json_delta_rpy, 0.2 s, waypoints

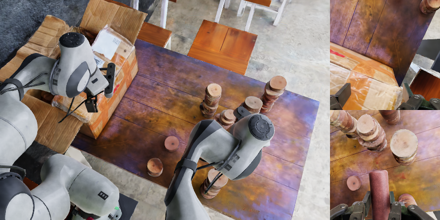R 341 -63 249, 18 17 -97, -24 -95 -21, 34. L 307 431 263, -1 0 -100, -92 -40 1, 88. Camera -108 -40 1269, 43 19 -88, 41 -91 0

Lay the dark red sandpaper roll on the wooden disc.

{"right": {"position": {"x": 12.8, "y": 42.8, "z": -19.6}, "rotation": {"roll": 2.3, "pitch": -1.0, "yaw": 0.0}, "grip": 0.00}, "left": {"position": {"x": 0.0, "y": 0.2, "z": 0.0}, "rotation": {"roll": 0.1, "pitch": 0.0, "yaw": 0.1}, "grip": 0.99}}
